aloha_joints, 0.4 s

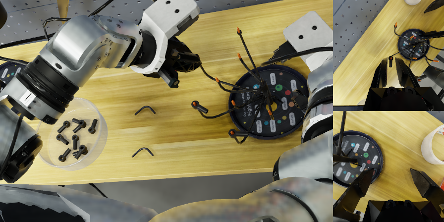R joints -44 -19 17 55 -3 24 28, 332 -162 16, 43 24 -87, 59 -80 7, 82. L joints -51 16 -32 20 -12 64 -21, 332 19 93, 35 -33 -88, -70 -71 -1, 17. Camera -15 -215 697, 37 37 -85, 15 -93 -33
[-0.892, 0.274, -0.557, 0.349, -0.201, 1.121, -0.368, 0.21, -0.772, -0.326, 0.303, 0.968, -0.044, 0.416, 0.493, 1.00]

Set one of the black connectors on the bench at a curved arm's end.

[-0.903, 0.293, -0.538, 0.272, -0.209, 1.210, -0.372, 0.21, -0.774, -0.322, 0.304, 0.973, -0.046, 0.433, 0.488, 1.00]
